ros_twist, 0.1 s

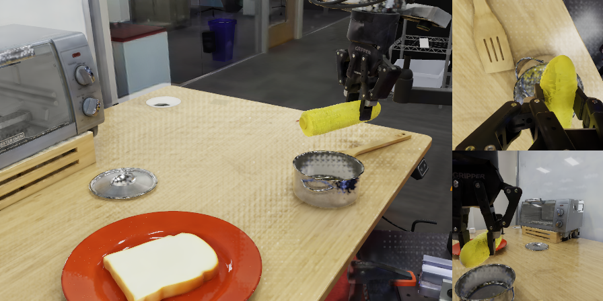R 195 -284 146, 6 3 -100, -49 87 -1, 35. Camera 333 526 420, 10 -91 -40, -99 -11 0

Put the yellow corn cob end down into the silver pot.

twist: {linear: {x: 0.008, y: 0.009, z: -0.043}, angular: {x: -0.30, y: 0.55, z: -0.04}}
gripper: {position: 0.000}
